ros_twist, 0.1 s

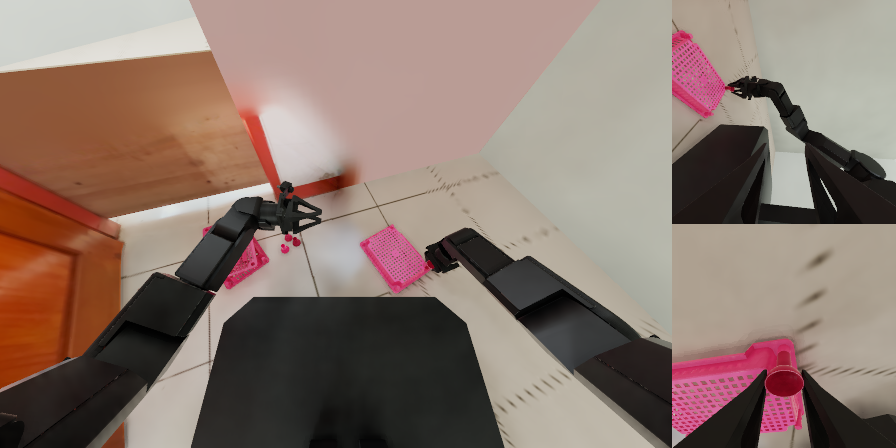R 448 -346 63, -2 1 -100, -94 -35 1, 36. L 479 73 360, 0 -100 -9, 0 -9 100, 39. Base. Camera 220 25 769, 50 0 -87, 0 -100 0

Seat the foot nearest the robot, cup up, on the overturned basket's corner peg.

right_twist: {linear: {x: -0.001, y: -0.002, z: -0.006}, angular: {x: 0.00, y: 0.00, z: 0.00}}
right_gripper: {position: 0.000}
left_twist: {linear: {x: 0.000, y: 0.000, z: 0.000}, angular: {x: 0.00, y: 0.00, z: 0.00}}
left_gripper: {position: 0.040}
cmd_vel: {linear: {x: 0.000, y: 0.000}, angular: {z: 0.00}}
